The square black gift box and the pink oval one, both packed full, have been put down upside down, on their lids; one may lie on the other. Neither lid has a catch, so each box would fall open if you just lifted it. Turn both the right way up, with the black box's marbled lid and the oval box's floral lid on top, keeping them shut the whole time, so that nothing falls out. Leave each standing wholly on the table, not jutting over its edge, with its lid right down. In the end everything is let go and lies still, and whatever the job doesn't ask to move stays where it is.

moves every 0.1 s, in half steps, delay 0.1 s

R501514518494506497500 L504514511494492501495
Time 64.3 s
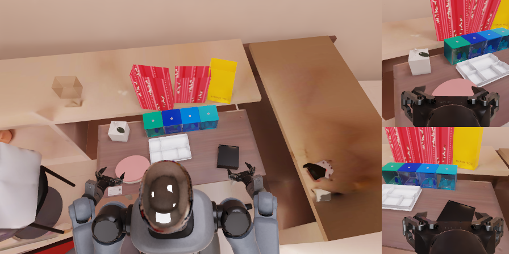C561 R562796358475556579596502529103e569751210 L405796351520560578596502473103e420763208

R502528536485512495500 L508526523486484504495
R493530552484512496491e608510572 L521528536483480503491e296400506
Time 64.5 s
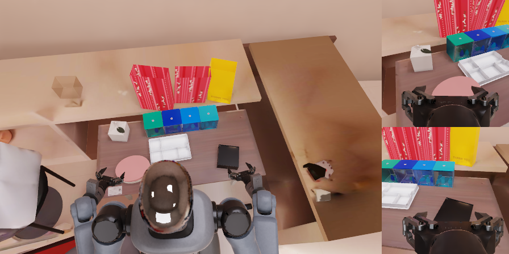C561 R563800361480562576597502524103e574753214 L404799354513563576598502481100e412760208

R495534560481514495491e686448603 L526544529476482502493
R495530531485506495493 L520544511479486500500e313406556
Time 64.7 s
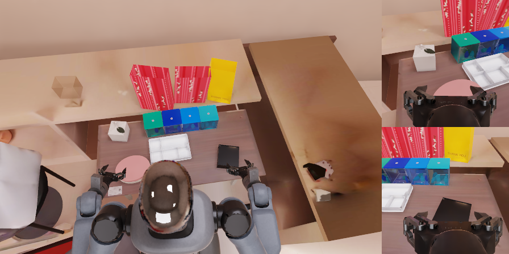C561 R563802368485566574598503517096e586752222 L406800358509566575599502486094e395752211

R499534531484508493492e610460596 L519552512476482502493e334438596
R501542546479514496494e621462638 L519550521474480503494
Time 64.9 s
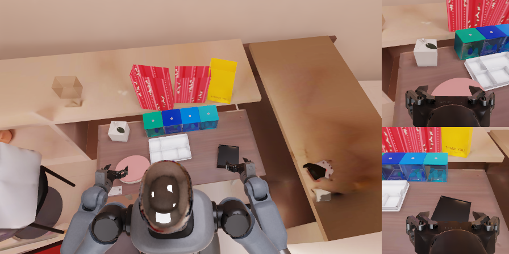C561 R563806370488570570599503513093e600747233 L407806359504573569600501494092e378747220

R500528537485506495500 L516526523485488502500
R504528539486508496500 L513522527488488500500e452520590
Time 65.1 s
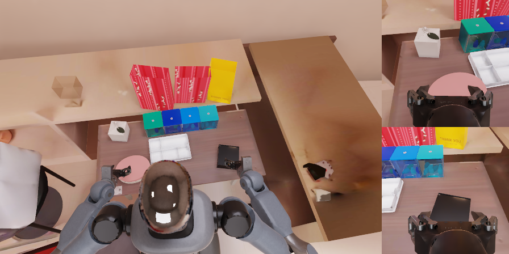C561 R563809375492574566599501511089e608745244 L409809362500577564600501499088e369747230

R502542547480516498500e549502633 L512538530481480499500e459538613
R506524543488510495500e543486607 L507522528489488502500
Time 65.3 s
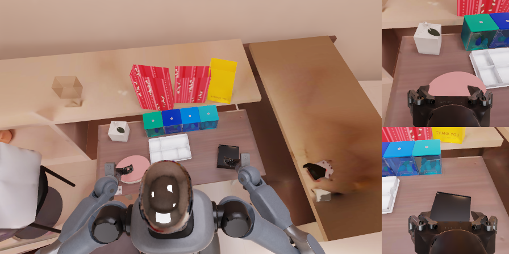C561 R562814379495579561600502504089e613745254 L410813364496581558600501507088e366750239

R508522542488508495500 L509520532490488499500
R503534542482512497500 L510532526483482498500e504554588
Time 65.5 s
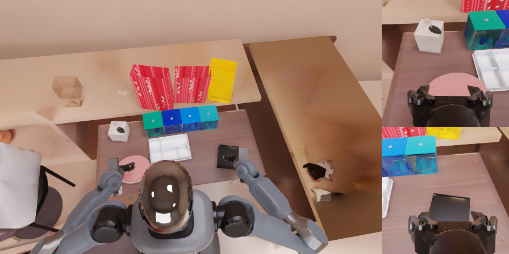C561 R563816382498582557600501502089e615746265 L411816366493584554599501511088e365756248

R503524545486512499500e505512589 L509524532487484498500e497534583
R505520536490508499500e505500573 L504520528490488499500
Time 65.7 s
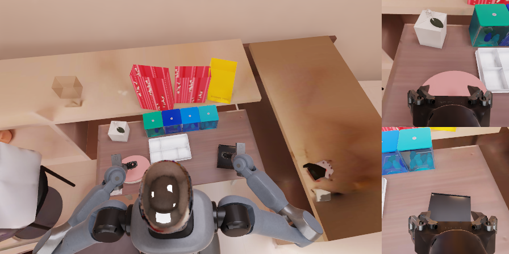C561 R562819386501586552600501497089e615748273 L413818369491587549599500517088e366760256

R508518534492508498500 L504522523490488499500
R506518527490508499500 L506520519492488498500e499510554
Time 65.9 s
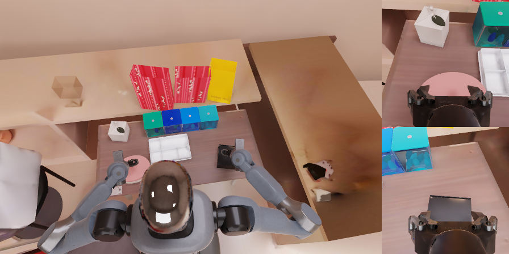C561 R563821389503587549600500494089e615749279 L413820371489588546598501521088e367763262

R501514522493506500500e500498544 L505514516494492497500e483490551
R504510519496504500500e503490537 L498510513494494501500
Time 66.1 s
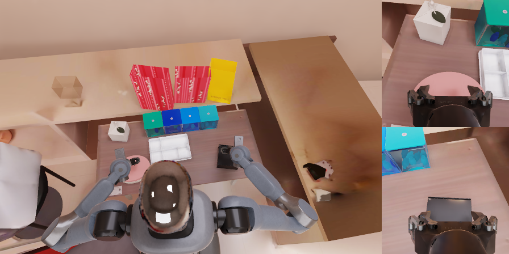C561 R563823391503589546600500492089e614750283 L414822373490590543597500524088e367764266

R505506513496504500500 L501510509496494500500
R507506512 L504508507496496498500e481478532
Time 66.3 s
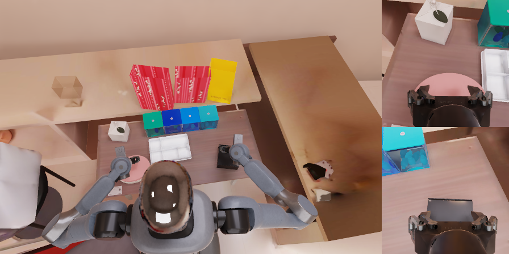C561 R563823392504589545600500491089e614750286 L414823374488590541597500526088e366763269

R502508511497502499500e506484527 L501508506e470466536
R501508509496504500500e509476532 L496504509498496501500
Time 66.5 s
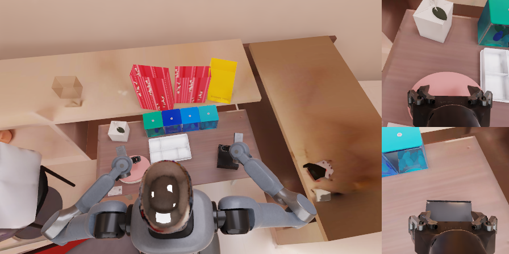C561 R563825393504590543600501490089e614749288 L414824374488591540596500527088e365762272

R505504513 L501508506496496500500
R506506510497502499500 L502506508497496499500e486482531
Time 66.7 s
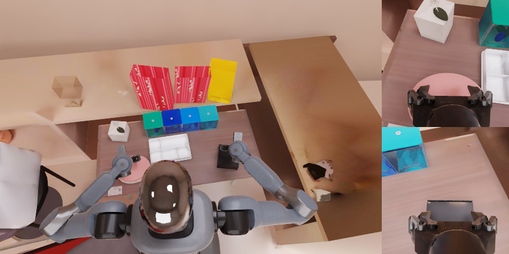C561 R563825394504590543599500489089e615747291 L414824375488591539596501529088e364761275

R502506503e503490517 L500504504e482474524
Re505486513 L495500503
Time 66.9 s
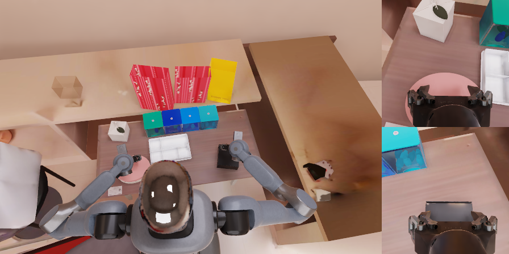C561 R563826394504591541599501488089e615747292 L414825375488592538595500530088e363759276

R504498502
hold
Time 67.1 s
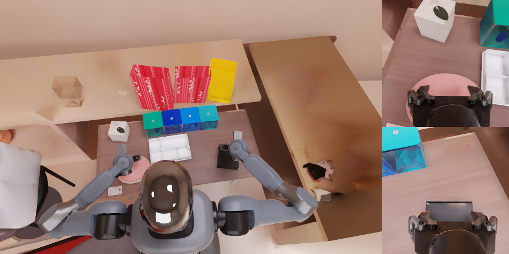C561 R563825395505591542599500489089e615746293 L414825375488592538596500530088e362759277

hold
hold
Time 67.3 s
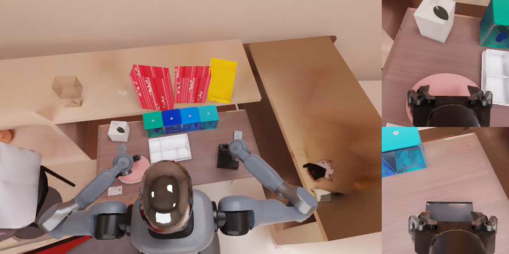C561 R563825395505591542599500488089e615747294 L414825375488592538595500530088e363759278

hold
R503514526491502501500 L492514526491500496500
R507528552482502501500 L482526549483502494500
R507528565483502503500e491464600 L469528562485500497500e503494570
